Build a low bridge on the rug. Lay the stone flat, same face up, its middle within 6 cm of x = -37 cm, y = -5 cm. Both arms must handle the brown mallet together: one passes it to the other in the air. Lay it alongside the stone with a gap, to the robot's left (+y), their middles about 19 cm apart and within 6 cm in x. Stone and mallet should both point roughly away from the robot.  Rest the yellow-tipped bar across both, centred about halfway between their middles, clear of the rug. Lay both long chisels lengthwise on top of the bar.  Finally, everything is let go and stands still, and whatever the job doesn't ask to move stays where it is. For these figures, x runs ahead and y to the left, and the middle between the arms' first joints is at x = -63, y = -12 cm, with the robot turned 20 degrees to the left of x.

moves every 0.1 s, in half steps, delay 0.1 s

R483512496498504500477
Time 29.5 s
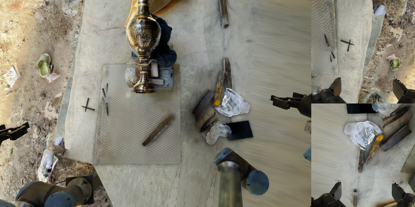C579 R629669294495588547401500489088 L364670264496588547400500491088

R467524494496508500477
R434546488492514503478
R417558484490516503494
R395574478486520504500
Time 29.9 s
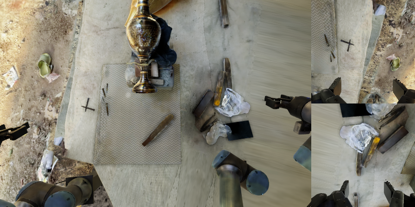C579 R619676292497590544400498496064 L364670264496588547400500491088

R387578477486524504500
R379584478485526506500
R378584476487526506500
R380586476485524506500
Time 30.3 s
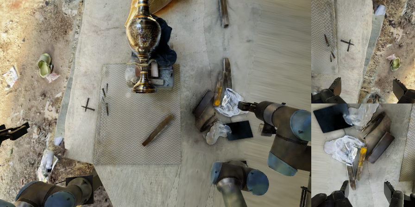C579 R597691288500593536401495512064 L364670264496588547400500491088

R380586476486524504500
R381586478484524504500
R378586476484526504500
R378586476485526506500
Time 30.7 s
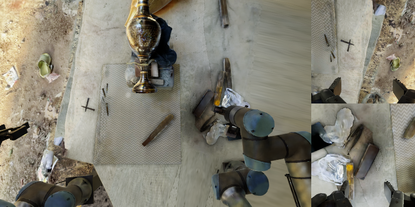C579 R575707283502597526404495528064 L364670264496588547400500491088

R378584476486526504500
R379582478486524504500
R379582478486524504500
R379584478485524506500
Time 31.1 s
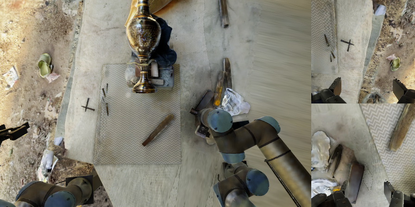C579 R550725278503599515411496546064 L364670264496588547400500491088

R378584476485526506500
R378582476485526506500
R378582476486526504500
R391576481488522503500
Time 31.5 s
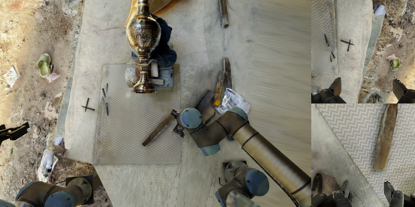C579 R531738274502600506419498559064 L364670264496588547400500491088

R403568483488520503500
R430548488492514503500
R446534490494510503500
R475516497
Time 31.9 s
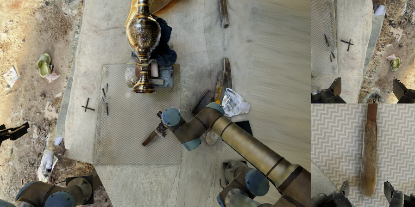C579 R516748272501600501425500567064 L364670264496588547400500491088

R488506499
hold
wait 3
R500518500496500500500
R498536502
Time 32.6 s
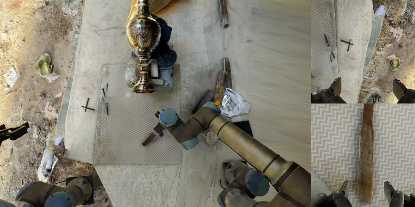C579 R515750272500600499426501567064 L364670264496588547400500491088

R498560502492500501500
R498572502490498501500
R502572500492498501500
R502562498
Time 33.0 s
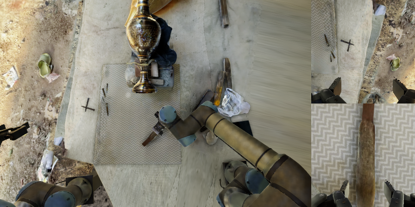C579 R514761272499600494425503566064 L364670264496588547400500491088

R502546496
R500536498
R500520498500500498460
R502510498500500498460
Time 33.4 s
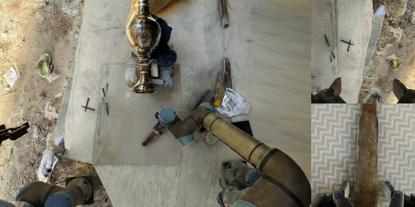C579 R514768272500600494425504566056 L364670264496588547400500491088

R502502498500500500460
R500500500500500500460
R500500500500500500460
R502500500500500500460
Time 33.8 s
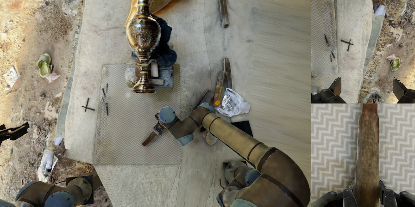C579 R515768271500600494425504566042 L364670264496588547400500491088

R500500500500500500460
hold
hold
hold
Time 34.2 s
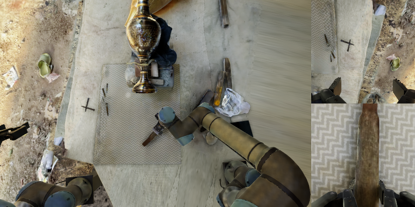C579 R515768271500600494425504566042 L364670264496588547400500491088

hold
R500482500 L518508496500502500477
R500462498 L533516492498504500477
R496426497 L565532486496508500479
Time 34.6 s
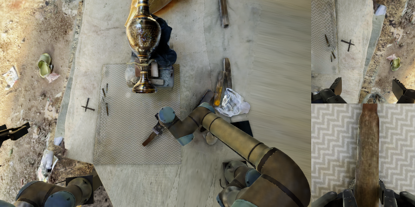C579 R515766271500600494425504566041 L367671263497588547400500492069

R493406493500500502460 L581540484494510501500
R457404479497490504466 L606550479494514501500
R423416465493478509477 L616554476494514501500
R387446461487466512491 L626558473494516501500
